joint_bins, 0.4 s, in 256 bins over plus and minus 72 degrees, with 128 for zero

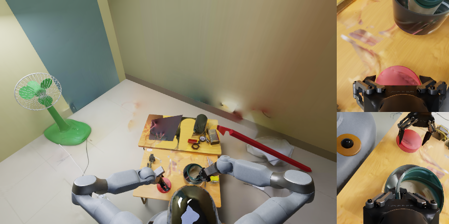R joints 27 33 -90 109 23 -9 -39, 403 -108 103, 7 46 -88, 89 36 26, 10. L joints -8 -35 79 -109 -69 36 -1, 414 104 16, 22 -38 -90, -87 -50 0, 102. Camera -128 44 1321, 70 3 -72, 2 -100 -3

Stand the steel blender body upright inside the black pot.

127 129 128 127 128 128 129 0 128 128 128 128 128 128 128 255
